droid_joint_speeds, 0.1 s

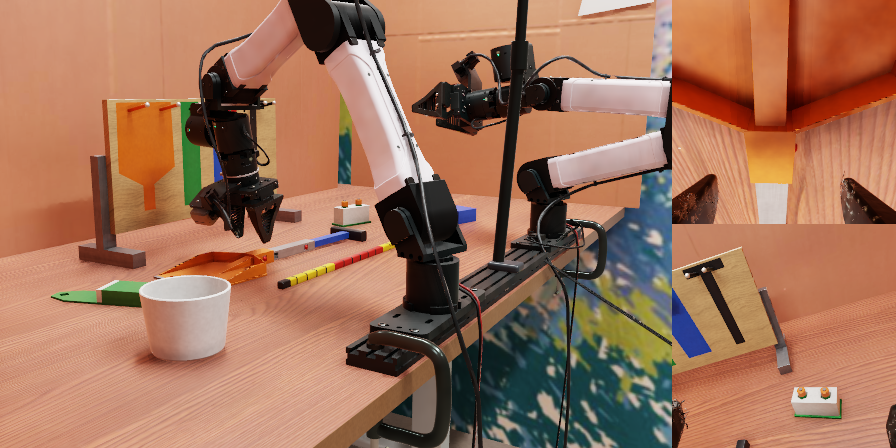R joints -11 16 20 -13 -11 15, 247 -272 239, 98 -3 -18, -8 -96 -28, 98. L joints -14 119 90 -58 12 -99, 385 118 54, -1 -21 -98, 100 -9 1, 55. Camera -320 965 277, 53 -83 -19, -84 -54 0

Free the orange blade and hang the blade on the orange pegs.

[0.00, 0.00, 0.00, 0.00, 0.00, 0.00, 0.00, -0.02, 0.10, -0.14, 0.25, -0.01, -0.05, 0.45]
